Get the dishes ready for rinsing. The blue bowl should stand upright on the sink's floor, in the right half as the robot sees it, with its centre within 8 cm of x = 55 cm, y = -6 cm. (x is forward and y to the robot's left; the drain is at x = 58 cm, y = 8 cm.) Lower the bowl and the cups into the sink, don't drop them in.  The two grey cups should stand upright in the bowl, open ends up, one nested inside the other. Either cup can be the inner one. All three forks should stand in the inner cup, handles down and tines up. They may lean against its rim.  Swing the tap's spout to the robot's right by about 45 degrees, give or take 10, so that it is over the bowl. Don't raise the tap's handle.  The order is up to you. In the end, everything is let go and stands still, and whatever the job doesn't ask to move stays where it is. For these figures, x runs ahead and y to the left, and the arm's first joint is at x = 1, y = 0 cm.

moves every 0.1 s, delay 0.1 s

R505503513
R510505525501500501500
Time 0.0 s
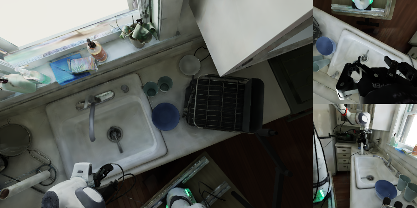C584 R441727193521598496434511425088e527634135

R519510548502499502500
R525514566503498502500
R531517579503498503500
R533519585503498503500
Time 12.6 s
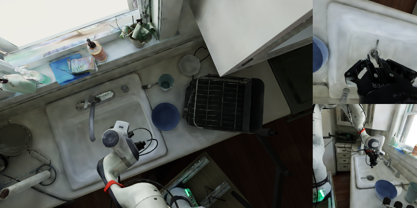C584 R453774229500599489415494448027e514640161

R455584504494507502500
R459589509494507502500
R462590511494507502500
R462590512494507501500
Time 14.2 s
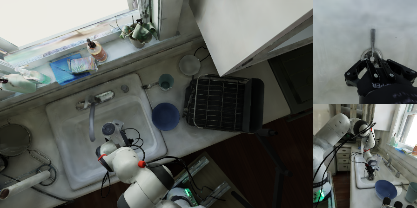C584 R431827229493598479408485462027e490673192

R499503500
hold
R503499501
R503498501
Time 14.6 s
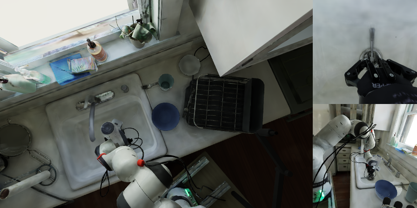C584 R430828229493597478408485463027e489674193

R503498501
R502498500
R502498499
R501498499
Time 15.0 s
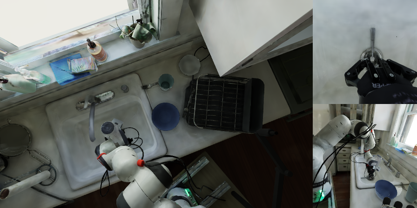C584 R430828229494597478408486462027e489674193

R501498499
R501498499
R501498499
R501498499
R501498499
R501498499
R502499499
R502499499
R502500499
R502500499
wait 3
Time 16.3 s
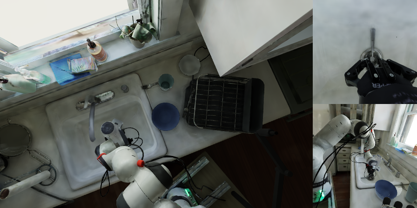C584 R430828229494597478408486462027e489674193

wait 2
R493506500500501500500
R487512499
R483522499501502500500
R480532500501503500500
R482537503501503500500
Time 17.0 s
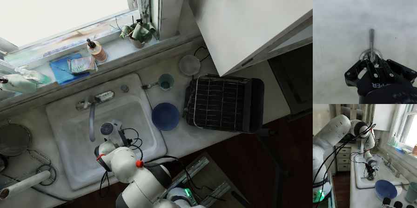C584 R429829227494597478408486462027e488675192

R485539507501503500500
R488536509501503501500
R489532510501503501500
R490524509502503501500
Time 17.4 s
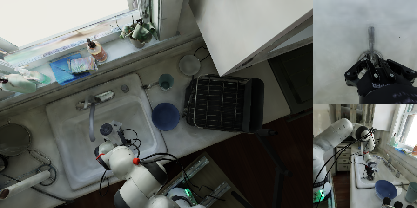C584 R427836226495597477408487463027e485680194

R490518509502502501500
R490513508502502501473
R490510507502502501473
R491509507502502501476
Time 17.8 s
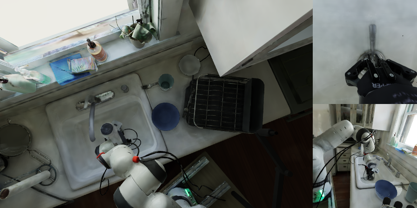C584 R427839227495597478408487463019e484683195

R492510506501502501485
R493510506501502501491
R494510505501501501491
R494510505501501501491
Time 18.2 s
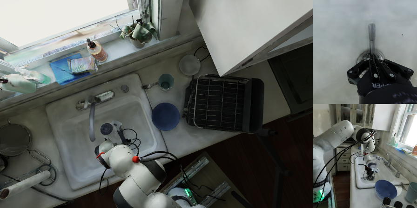C584 R426839228494597478408487464009e484683195

R494510505
R494510505
R494510505
R496501505
R499492505
R503474506
R509456505
R517434503
R526418497
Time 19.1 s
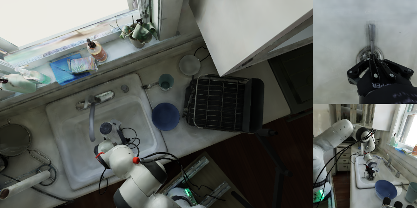C584 R425834230493598480408486464009e486680193

R534408493
R538403489
R541403487499500499491
R542405486499500499491
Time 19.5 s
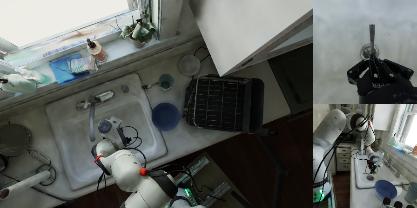C584 R431810233493598481407487465009e494663186

R545410492504504498491
R547414499508507497491
R552419508514511495491
R557423515519514492491
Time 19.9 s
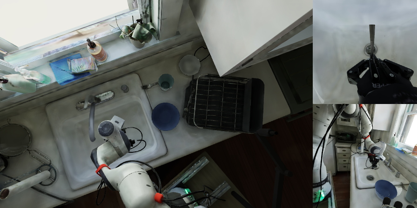C584 R440784236492599487405489470009e506647173

R559425519522517491491
R557426520523518491491
R555428521524518492491
R554429523524518492491
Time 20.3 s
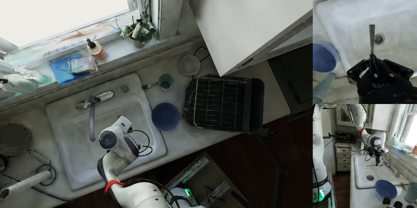C584 R454762245500600509401501485009e517638158

R555435529524518492491
R557441535523519491491
R559452546523519491491
R559460555523519491491
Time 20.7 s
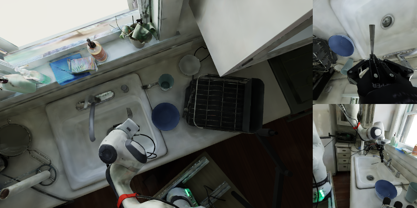C584 R467742256510594532401509505009e525634147

R557466562524519491491
R554467568524519491491
R551468571524519491491
R549469574524519491491
